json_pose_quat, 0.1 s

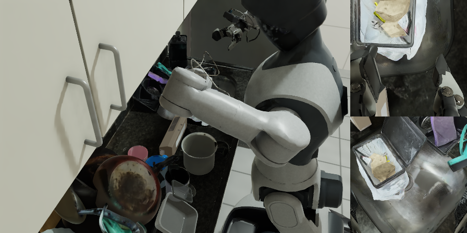R 343 -435 231, 57 70 -44, 78 -63 0, 119. L 315 -149 120, 1 -61 -79, -100 4 -4, 60. Camera 39 899 1034, 27 -68 -68, -93 -36 -1
{"right": {"position": [0.343, -0.435, 0.231], "rotation": [0.228, -0.764, -0.366, -0.480], "gripper": 0.119}, "left": {"position": [0.315, -0.149, 0.120], "rotation": [0.219, 0.652, -0.686, 0.237], "gripper": 0.060}}

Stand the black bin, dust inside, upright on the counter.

{"right": {"rotation": [0.228, -0.764, -0.367, -0.479], "gripper": 0.120}, "left": {"position": [0.304, -0.197, 0.111], "rotation": [0.298, 0.620, -0.668, 0.284]}}
